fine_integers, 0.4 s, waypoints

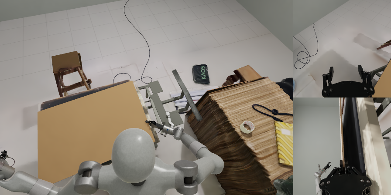R 437 -54 50, 39 92 -5, 2 -7 -100, 5. L 130 854 199, 35 70 -62, 89 -45 0, 70. Camera -98 -23 1304, 52 -2 -86, -1 -100 2
43659,-5394,4967,-16083,2910,-3417,512,13042,85374,19930,-21078,-12946,-10203,6962

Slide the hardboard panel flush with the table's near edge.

43659,-5394,4967,-16083,2910,-3417,0,9242,76134,11360,-24629,-9183,-8800,7014
